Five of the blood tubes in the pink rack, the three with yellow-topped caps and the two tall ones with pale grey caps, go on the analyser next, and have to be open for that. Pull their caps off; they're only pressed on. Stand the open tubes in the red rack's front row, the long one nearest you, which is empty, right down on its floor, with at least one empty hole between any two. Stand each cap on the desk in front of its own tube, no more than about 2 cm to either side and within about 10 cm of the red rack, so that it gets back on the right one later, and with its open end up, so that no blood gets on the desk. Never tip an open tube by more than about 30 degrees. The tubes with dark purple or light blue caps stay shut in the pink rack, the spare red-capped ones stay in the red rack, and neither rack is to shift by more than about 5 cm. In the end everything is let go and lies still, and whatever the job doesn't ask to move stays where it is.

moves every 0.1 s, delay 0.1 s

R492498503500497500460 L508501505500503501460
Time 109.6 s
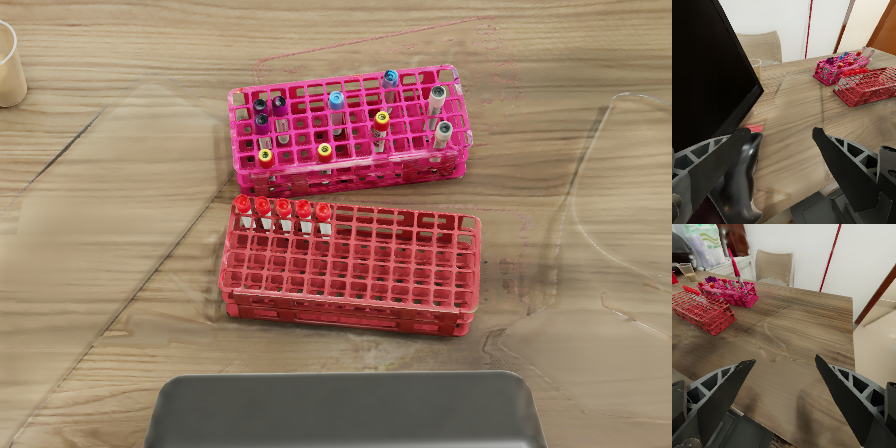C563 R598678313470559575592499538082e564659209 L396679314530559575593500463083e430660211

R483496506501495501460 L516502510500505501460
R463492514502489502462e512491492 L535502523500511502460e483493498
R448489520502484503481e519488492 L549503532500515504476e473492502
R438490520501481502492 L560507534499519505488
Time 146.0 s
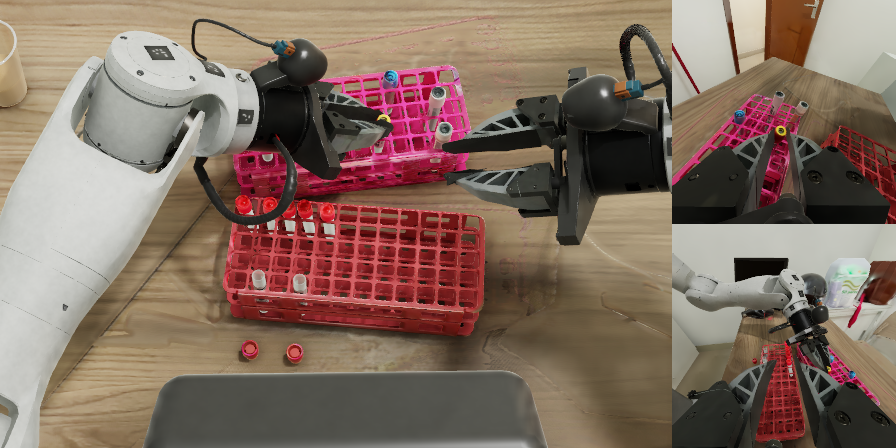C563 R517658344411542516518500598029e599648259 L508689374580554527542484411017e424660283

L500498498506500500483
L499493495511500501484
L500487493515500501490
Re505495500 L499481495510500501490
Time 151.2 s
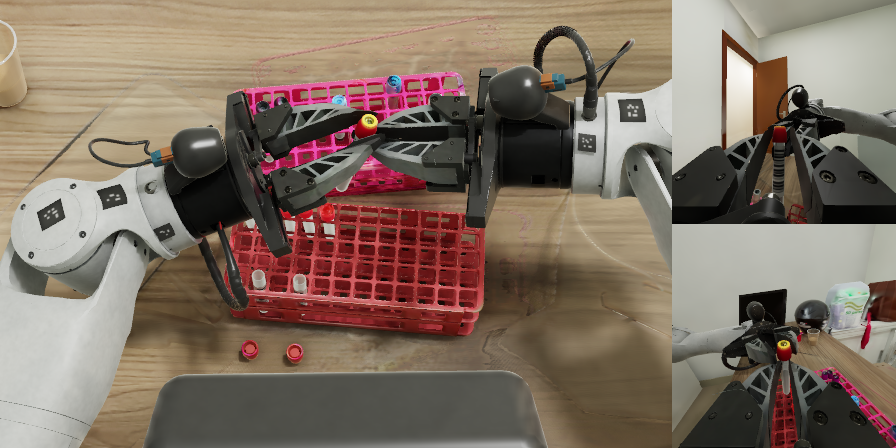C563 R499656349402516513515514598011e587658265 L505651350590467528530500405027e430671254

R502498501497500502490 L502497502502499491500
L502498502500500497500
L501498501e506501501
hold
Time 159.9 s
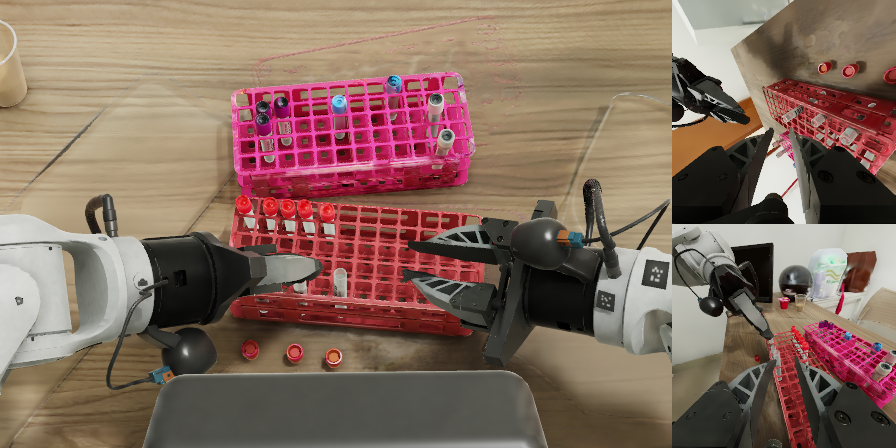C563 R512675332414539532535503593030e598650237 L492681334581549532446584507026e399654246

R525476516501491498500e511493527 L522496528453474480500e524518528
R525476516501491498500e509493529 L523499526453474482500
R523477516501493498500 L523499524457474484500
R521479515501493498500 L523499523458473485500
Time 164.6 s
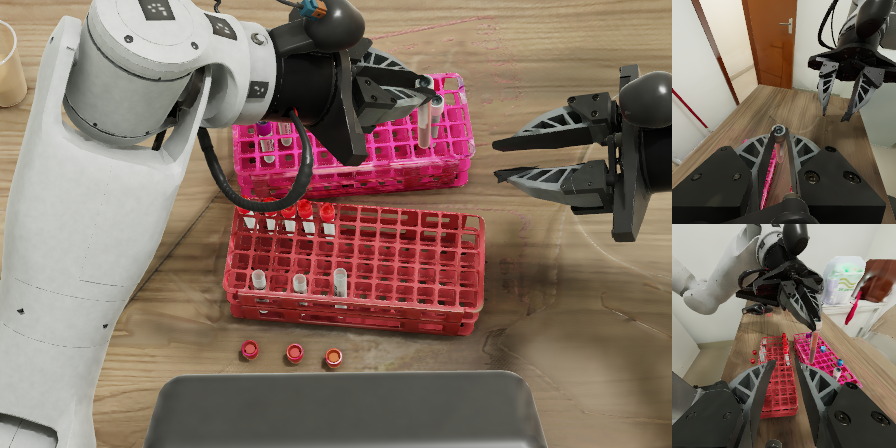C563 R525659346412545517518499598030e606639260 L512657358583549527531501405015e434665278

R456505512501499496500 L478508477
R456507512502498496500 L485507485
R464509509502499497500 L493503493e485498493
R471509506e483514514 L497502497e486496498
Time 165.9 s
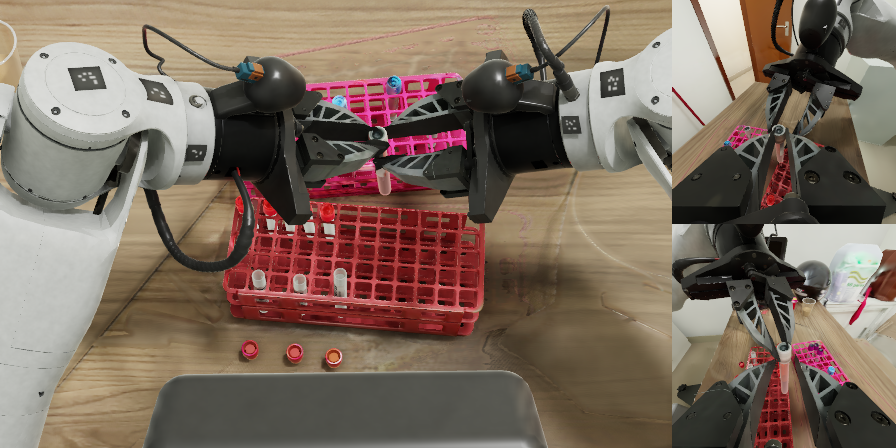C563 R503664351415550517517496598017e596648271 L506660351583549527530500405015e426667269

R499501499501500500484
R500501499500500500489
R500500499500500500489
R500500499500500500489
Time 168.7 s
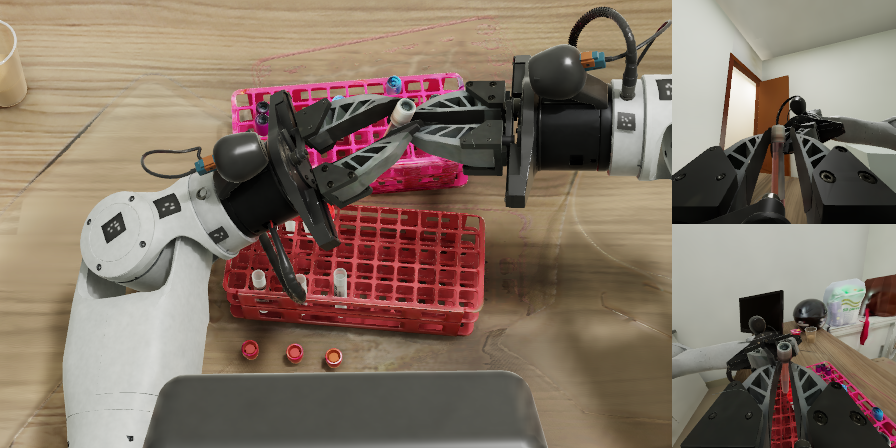C563 R506656352402518512515516598011e592653267 L512650353587459528530501405027e452673256

L500500499500500499473
L500501498500500499486
L500501498499500500486e490501498
R500501500 L500499499499500500486e488501499
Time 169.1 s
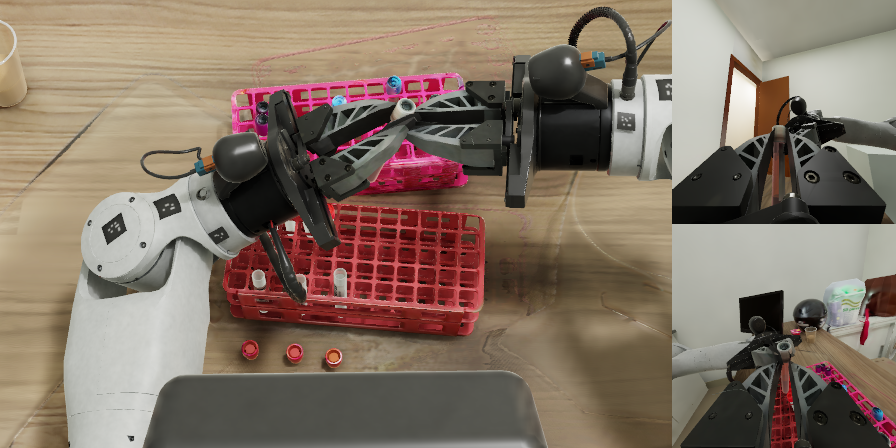C563 R506656352402517512515515598011e592653267 L511650353586458528531500405015e451673256

R499504500 L501499498
R498508499 L502496499
R498512499 L503494499
R497516498 L504490499
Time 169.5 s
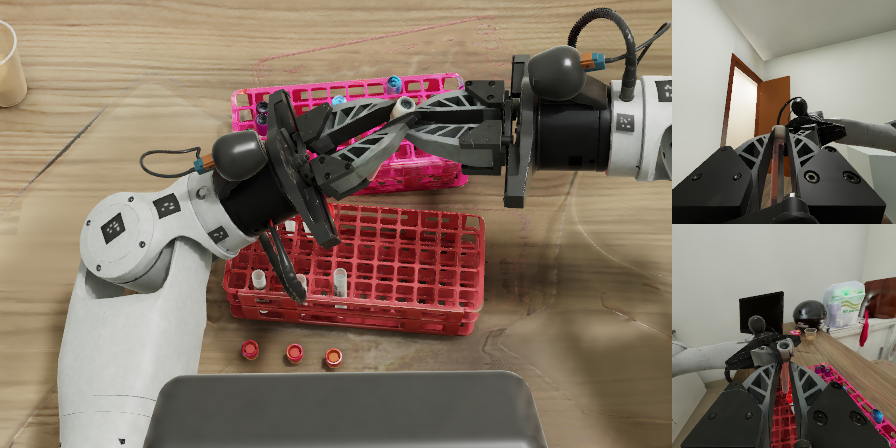C563 R506657352402517513515515598011e591654267 L512649353587459528531500405015e449673255

R497515499 L504489499
R499511496499501499490 L487489490505496505490e484501487
R502506493499502498490 L471491481510492510490e474501473
R506503488500504496490 L469507473521485526490
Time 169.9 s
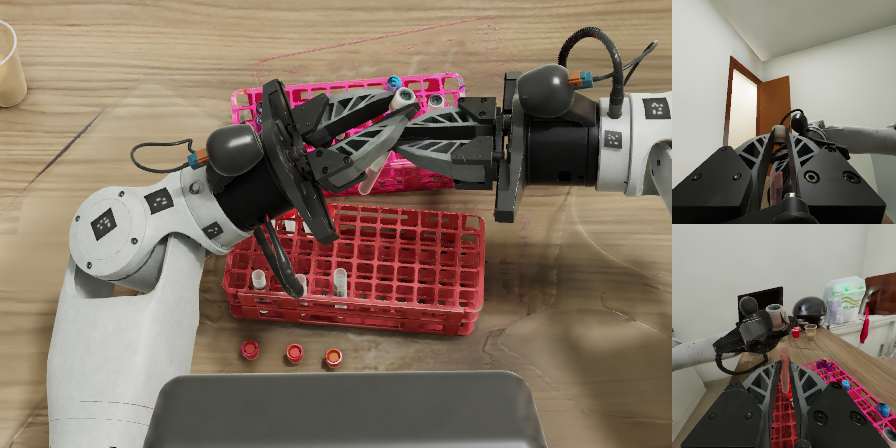C563 R505661350403518514517515597011e592654264 L507644349588463530535509407015e445673250

R508502485501505495490 L475518472531479538490
R508503482500505495490 L484521473535483543490
R508503482500505495490 L492525476534488544490
R507504482500505495490 L498525480535494543490
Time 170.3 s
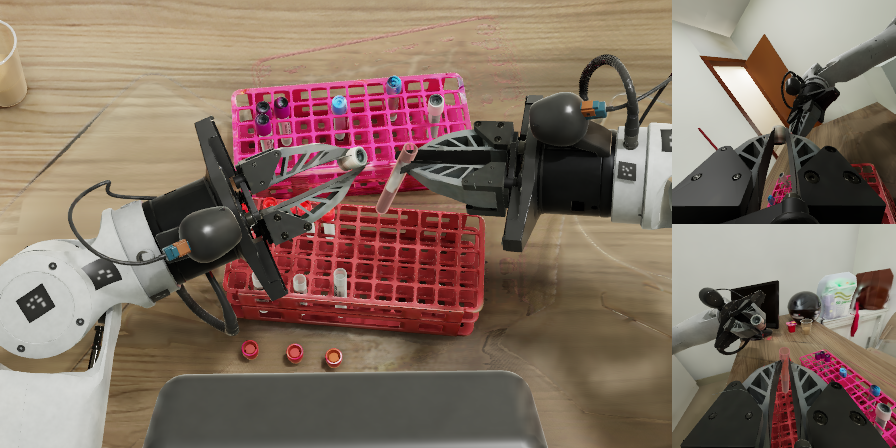C563 R509662345406525522526513596011e596652255 L501653340589502545530571437015e434671236

R506505482500505495490 L501525481533499542490
R505506482500505495490 L503525481533506541490
R504507482500506495490 L504524481533511540490e486495494
R501509483500506495490e500497473 L503525482532515538490e477493501
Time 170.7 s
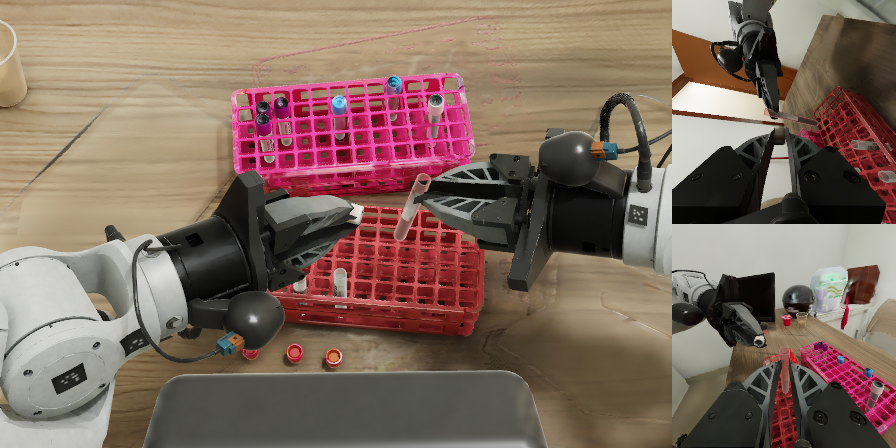C563 R511664339410531530535510593011e599649245 L501664334580534549472594480015e427668231

R499511483500505495490e497498474 L504523482532519536490
R495512486500505495490 L504525482532524535490
R492513489500505495490 L505523482532527533490e443477529
R490512492500505496490 L503525483532530532490e430465543
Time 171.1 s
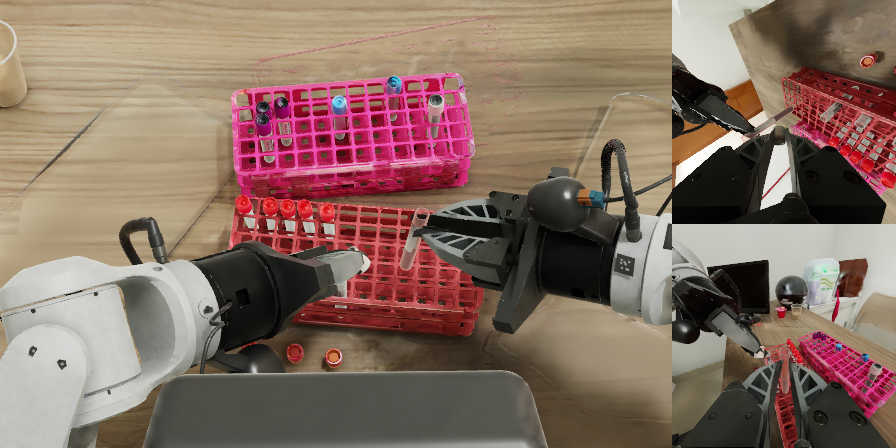C563 R510668334415537538543506590011e599649237 L502674328572552546432565534015e414662236

R489512493500504496490 L501529482532533532490
R489511495500503496490 L502538484532534530490
R490509497500503497490 L504546484531535528490e469465549
R491507497500502498490 L505552488518522517490e487482532
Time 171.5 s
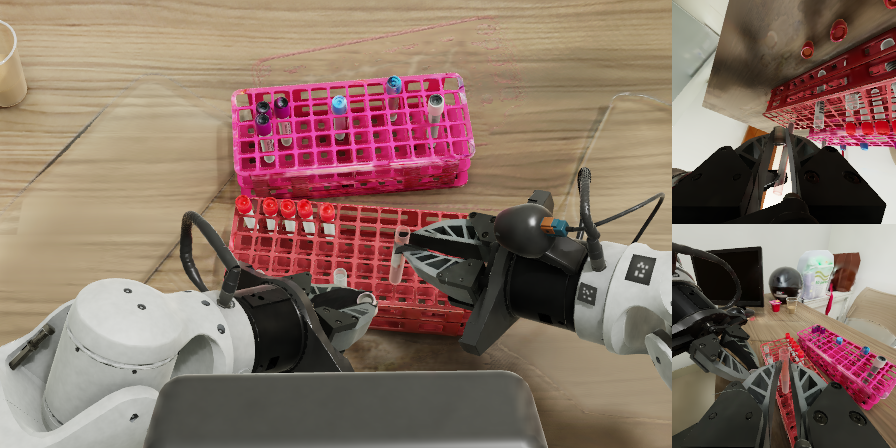C563 R507672333420541543549503587011e597650234 L505689321567563539445508583015e396652251

R492506497500502499490 L505553494506509507490
R495504498 L505541495500502502490
R496503498499500499490 L505525496
R498502499 L503511498
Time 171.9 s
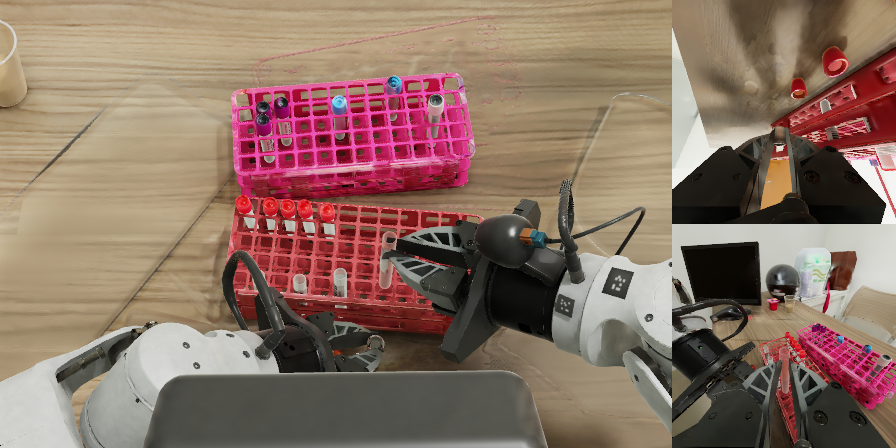C563 R505674332421542545551502586011e596651233 L506704321566565538450499587015e395650257

L501505497
L501501497
L501501497
L501501497
L501500498
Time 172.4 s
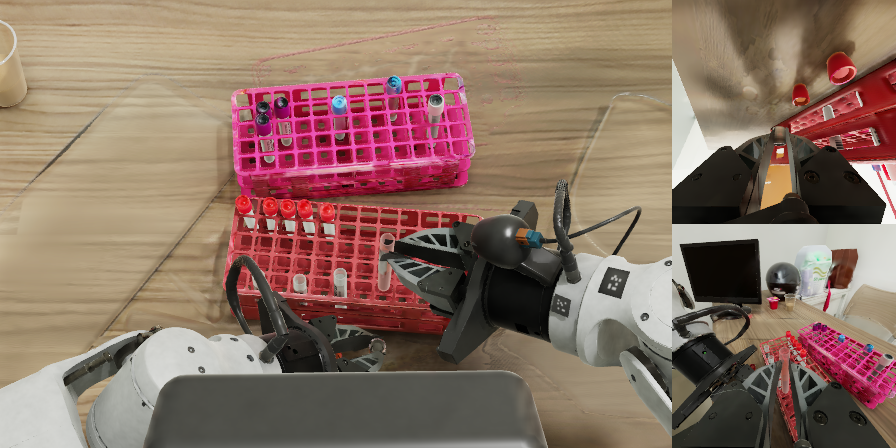C563 R505674332421543545550502586011e596651233 L506705320566565538450500587015e395650257

hold
hold
R501501500501500501490 L500501499
R502502500502500502490 L500502499
R503507500 L500504500
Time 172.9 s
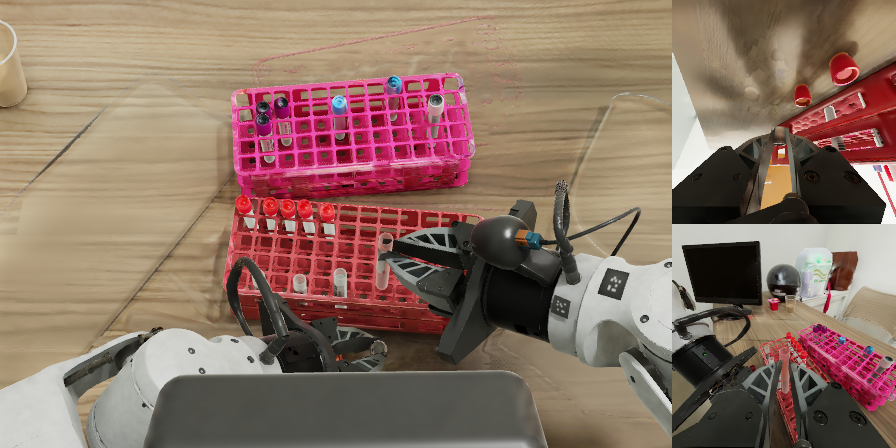C563 R505674332421541545550501587011e596651233 L507706320566565537450500587015e395650257

R502508500 L500507500
R500513499 L500508500
R500518499 L499509500
R500522499 L499509501
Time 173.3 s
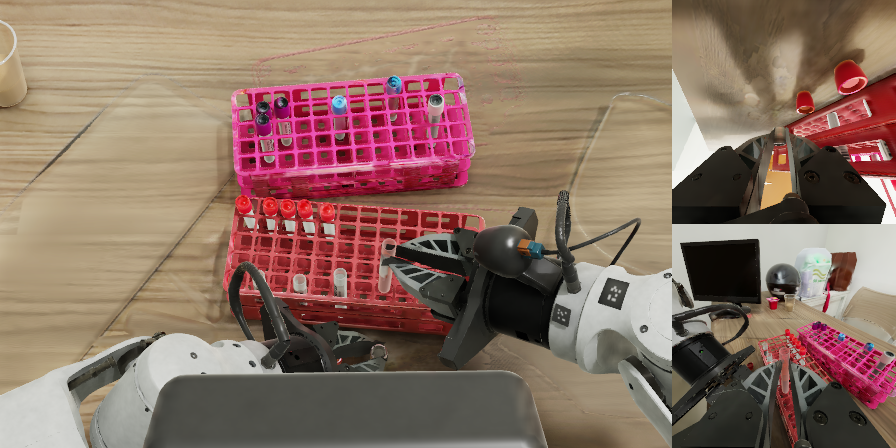C563 R505678332421541546550501586011e595651232 L507708320566565538450500587015e396651256

R500522499 L499510500
R499522499 L500508500
R500521499 L500506500
R500520499 L500504501
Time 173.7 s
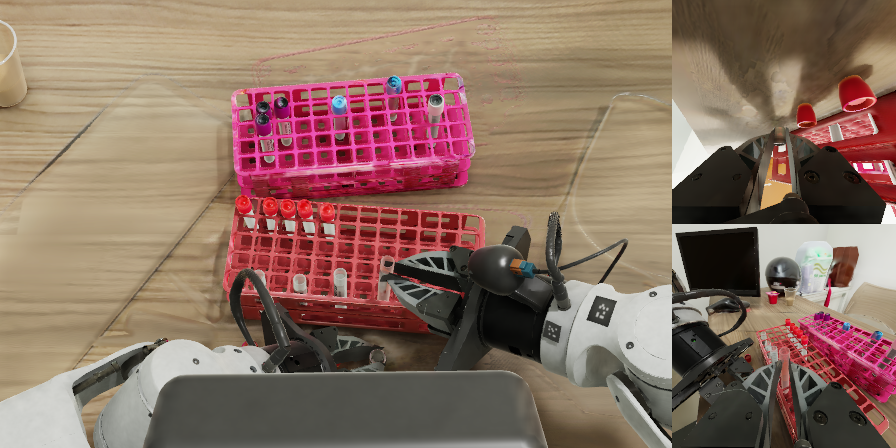C563 R505687332421541545550501586011e594652232 L507711320566565537450500587015e396651256

R500519500 L500503500
R500514500
R500509500
R500504500
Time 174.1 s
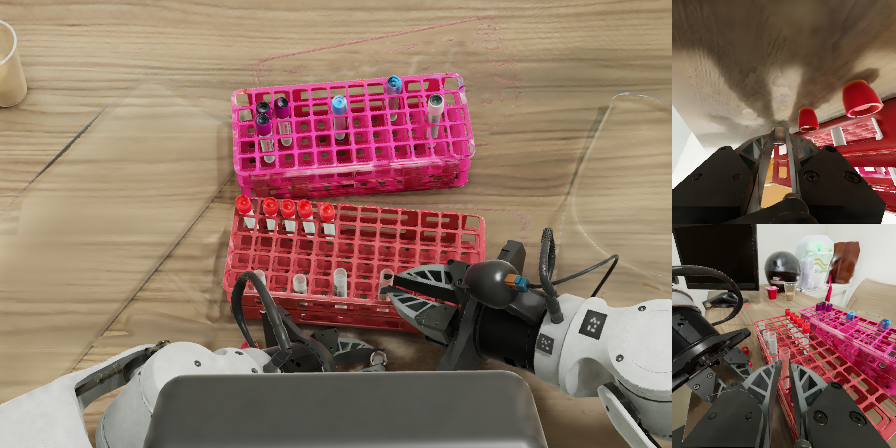C563 R505693332421541545550501586011e593653232 L507712320566565537451500587015e396652256

R499501499
hold
hold
R500499499500500500520 L499500501500500501514
R500499499500500500520 L499499500500500501512
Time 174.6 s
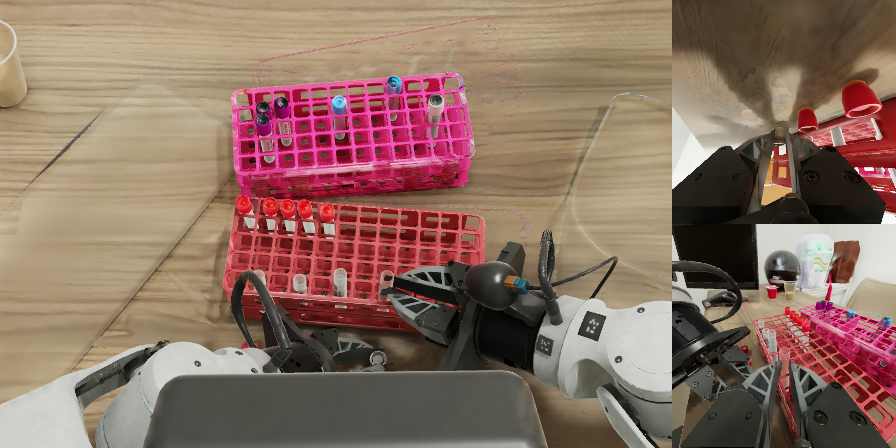C563 R505693332421541545550502586014e593653232 L506712320565566537450500587016e396651256

R502498499500500500515 L498489500500500500509
R504497499 L497479500
R506493497 L492460501496497497500
R508490495 L489444500491494493500
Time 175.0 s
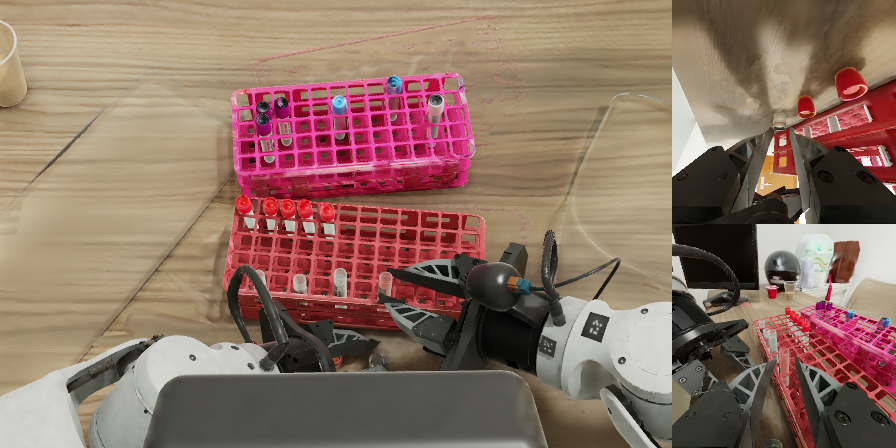C563 R506692331421541545550502586030e594652230 L506704319566566536449504586026e395650255

R513486493 L490445506480487486500
R516483493 L493454510471481481500
R519479496500496500500 L497464518467479479500
R520476498500493499500 L501471521465479479500e514515501
